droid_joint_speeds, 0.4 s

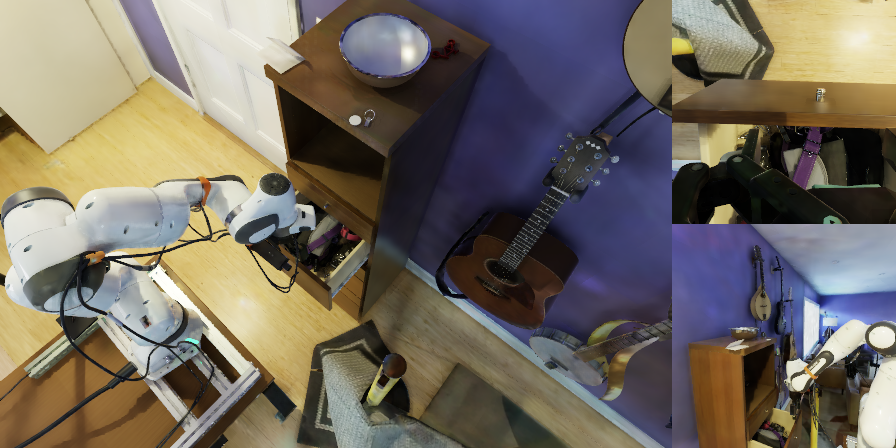R joints -5 -16 -11 -155 -7 137 -13, 371 -105 168, -4 -2 -100, -9 100 -2, 86. Camera 108 -554 1327, 33 31 -89, 69 -72 0

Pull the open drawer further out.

[0.06, 0.44, 0.00, 0.08, 0.16, 0.41, -0.06, 0.00]
